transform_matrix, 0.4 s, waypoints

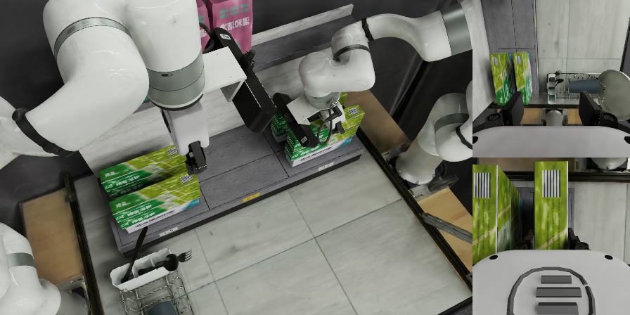R 152 -294 197, 1 -38 -92, -100 -3 0, 39. L 18 144 528, 0 -1 -100, -100 -1 0, 67. Camera -322 210 1070, 47 -21 -86, -40 -92 1
right matrix: 0.028 -1.000 0.011 0.152 -0.924 -0.031 -0.382 -0.294 0.382 0.001 -0.924 0.197; gripper: 0.039
left matrix: 0.005 -1.000 -0.002 0.018 -1.000 -0.005 -0.007 0.144 0.007 0.002 -1.000 0.528; gripper: 0.067

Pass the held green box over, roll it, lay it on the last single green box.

right matrix: 0.027 -1.000 0.012 0.151 -0.922 -0.030 -0.386 -0.295 0.386 -0.001 -0.923 0.187; gripper: 0.067
left matrix: 0.006 -1.000 -0.002 0.017 -1.000 -0.006 -0.007 0.144 0.007 0.002 -1.000 0.528
